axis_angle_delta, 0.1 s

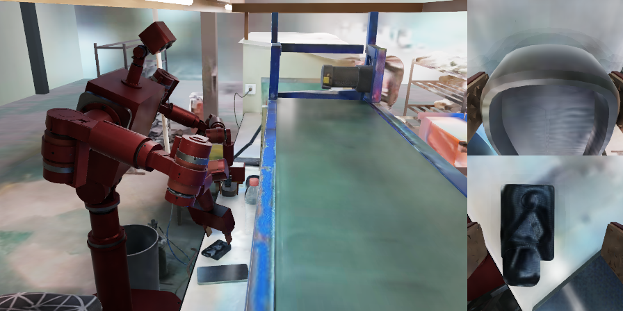R 335 -123 82, 18 33 -93, 88 -48 0, 74. L 315 345 24, -1 18 -98, -100 -3 1, 69. Camera 497 -1214 768, -10 93 -34, 99 10 0

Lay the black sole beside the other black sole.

right position: -1.2 -0.2 -1.8; rotation: -0.53 0.06 -0.84 0.6
left position: 0.0 0.1 0.0; rotation: 0.96 0.19 -0.18 0.5; gripper: 7.4
